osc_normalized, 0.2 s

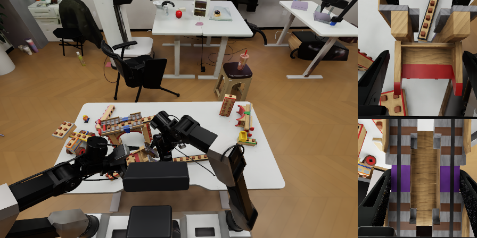R 219 30 175, -7 53 -84, -93 -35 -14, 72. L 196 81 207, 37 -80 -47, -93 -34 -14, 84. Camera -86 -54 804, 62 -4 -78, -4 -100 1

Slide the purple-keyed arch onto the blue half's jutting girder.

[0.000, 0.000, 0.000, 0.000, 0.000, 0.000, 0.35, 0.000, -0.001, -0.002, 0.000, 0.000, 0.000, 0.11]
